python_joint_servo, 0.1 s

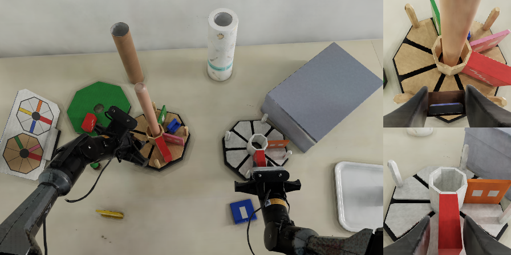R joints 60 97 -18 71 -51 -19, 276 -169 80, 85 -4 -52, -3 -100 3, 33. L joints -11 93 -51 -36 28 57, 354 172 122, 41 -34 -84, -64 -77 0, 35. Camera 70 22 865, 39 0 -92, -5 -100 -2
right.servo_j([1.051, 1.687, -0.319, 1.233, -0.883, -0.326])
right.gripper.move(0.033)
left.servo_j([-0.199, 1.619, -0.888, -0.628, 0.490, 1.003])
left.gripper.move(0.035)

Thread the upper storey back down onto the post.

right.servo_j([1.013, 1.656, -0.317, 1.217, -0.845, -0.362])
left.gripper.move(0.000)
